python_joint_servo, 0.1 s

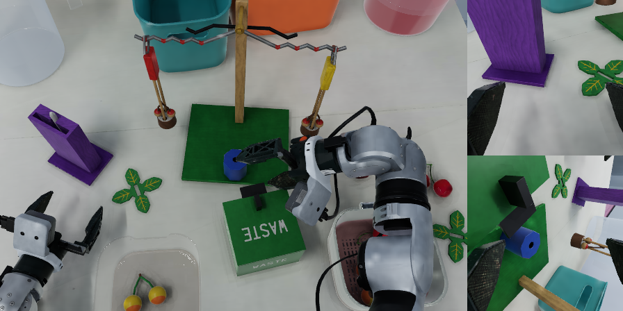R joints -68 -40 12 64 -23 -92 67, 337 -94 121, 17 78 -60, 14 58 80, 82. L joints -3 24 12 -9 -15 15 -27, 332 204 56, 91 -33 -23, -36 -93 -9, 82. Camera 80 -32 682, 45 -4 -89, -9 -100 0
right.servo_j([-1.181, -0.704, 0.205, 1.118, -0.394, -1.607, 1.163])
right.gripper.move(0.082)
left.servo_j([-0.049, 0.427, 0.202, -0.152, -0.259, 0.254, -0.473])
left.gripper.move(0.082)

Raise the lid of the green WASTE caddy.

right.servo_j([-1.250, -0.738, 0.349, 1.132, -1.104, -1.579, 0.292])
